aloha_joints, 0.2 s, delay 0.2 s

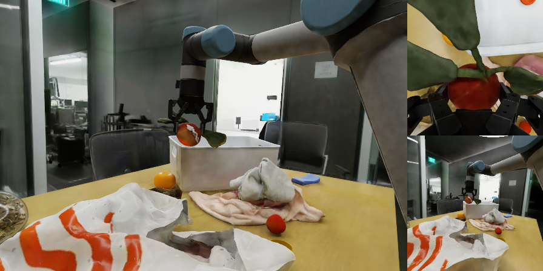R joints -196 -65 64 -90 -88 19, 691 -56 216, 2 2 -100, -58 -81 -3, 67. Camera 107 493 301, 68 -72 -12, -72 -69 4
[-3.427, -1.128, 1.112, -1.572, -1.542, 0.337, 0.79]

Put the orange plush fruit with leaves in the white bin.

[-3.480, -1.092, 0.991, -1.521, -1.556, 0.283, 0.33]
